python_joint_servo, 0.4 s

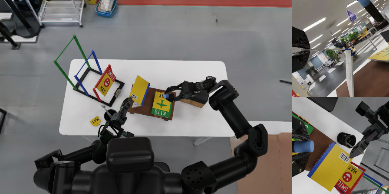R joints -67 -67 69 -94 -32 -9 67, 460 -177 285, 0 75 -66, 92 26 30, 24. L joints -12 44 -63 -122 -107 36 -28, 456 38 245, 92 -38 -7, 17 57 -80, 3. Camera 35 -48 1315, 37 -1 -93, 2 -100 2
right.servo_j([-1.163, -1.161, 1.200, -1.641, -0.566, -0.157, 1.165])
right.gripper.move(0.024)
left.servo_j([-0.213, 0.764, -1.095, -2.135, -1.874, 0.626, -0.482])
left.gripper.move(0.003)

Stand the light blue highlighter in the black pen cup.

right.servo_j([-1.162, -1.161, 1.199, -1.641, -0.565, -0.158, 1.165])
right.gripper.move(0.014)
left.servo_j([-0.158, 0.933, -0.938, -2.245, -1.210, 0.629, -0.043])
left.gripper.move(0.000)
